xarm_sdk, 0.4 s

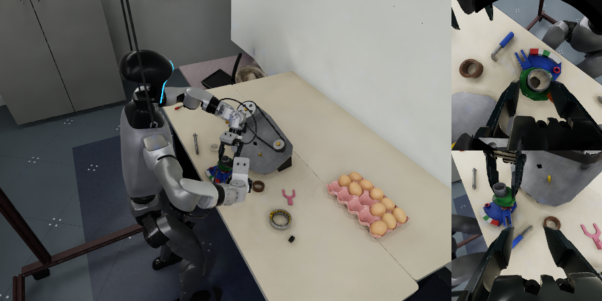R 246 -164 77, 39 72 -58, 87 -49 -1, 47. L 252 -31 48, -47 -43 -77, -67 74 0, 47. Camera -68 -805 863, 28 68 -67, 93 -38 0
right.set_servo_cartesian([246.2, -163.8, 76.8, -178.8, -54.8, 59.7])
right.set_gripper_position(490)
left.set_servo_cartesian([252.3, -30.9, 48.1, -179.8, -39.6, -138.2])
left.set_gripper_position(491)

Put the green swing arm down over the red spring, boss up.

right.set_servo_cartesian([246.2, -163.6, 76.9, -178.8, -54.7, 59.7])
right.set_gripper_position(503)
left.set_servo_cartesian([252.8, -32.1, 45.7, -179.2, -39.4, -138.2])
left.set_gripper_position(41)
